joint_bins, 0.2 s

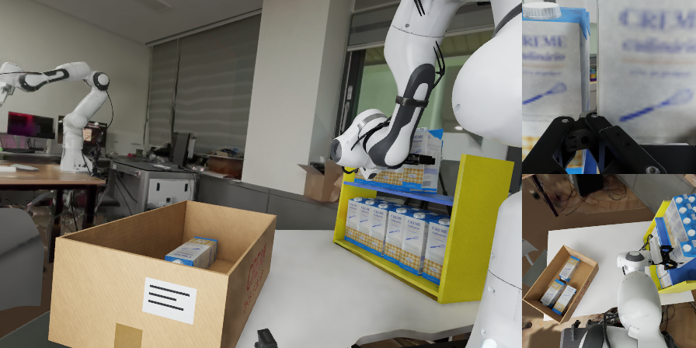R joints -13 23 -1 -119 -104 101 -40, 555 -391 405, 6 -100 3, -100 -6 3, 68. Camera -176 382 359, 96 -29 -7, -28 -95 12

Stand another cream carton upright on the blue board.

128 131 128 130 127 128 130 87
